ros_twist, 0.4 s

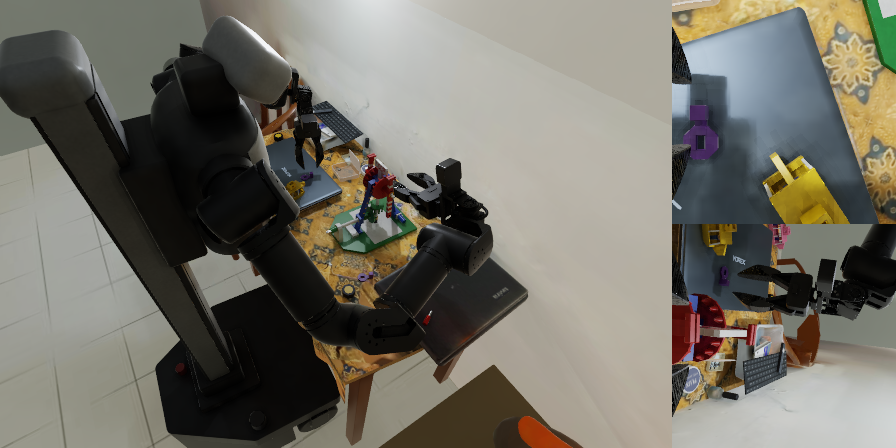R 452 -84 266, -1 96 -27, 99 4 11, 41. L 341 301 74, -7 -26 -96, -96 26 0, 41. Camera -62 -707 959, 30 60 -74, 89 -45 0

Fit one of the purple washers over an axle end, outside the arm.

right_twist: {linear: {x: 0.000, y: 0.000, z: 0.000}, angular: {x: 0.00, y: 0.00, z: 0.00}}
right_gripper: {position: 0.042}
left_twist: {linear: {x: -0.001, y: -0.006, z: -0.015}, angular: {x: 0.01, y: 0.01, z: 0.00}}
left_gripper: {position: 0.027}
